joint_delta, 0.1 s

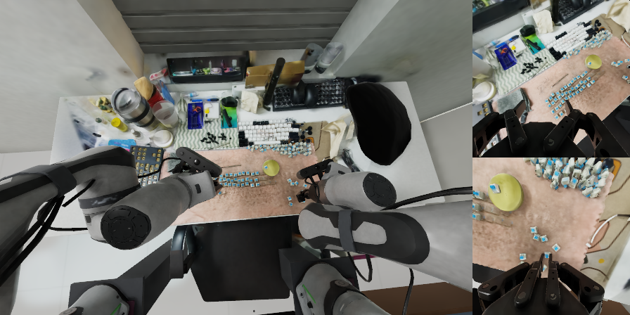R joints -3 17 4 -168 10 185 -27, 307 -367 23, 0 1 -100, 28 -96 -1, 14. L joints 122 -18 -155 -145 48 190 -52, 398 9 121, 33 -24 -91, -58 -82 1, 88. Camera 320 -65 714, 21 -5 -98, -7 -100 4

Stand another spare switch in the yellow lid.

R502493499498503495503487 L500500500500500500500501
